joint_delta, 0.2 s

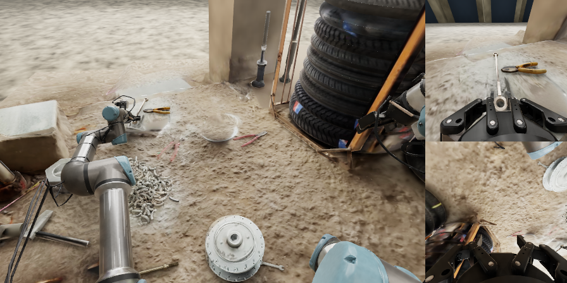R joints 46 -126 110 -95 -71 -40, 378 -477 417, 48 0 -88, 0 100 0, 88. L joints -77 -172 -23 -28 74 -166, 1075 441 31, 75 -12 -65, -16 -99 1, 32. Camera -142 69 855, 76 -7 -65, -9 -100 0

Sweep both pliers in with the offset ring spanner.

L516506495455399610468
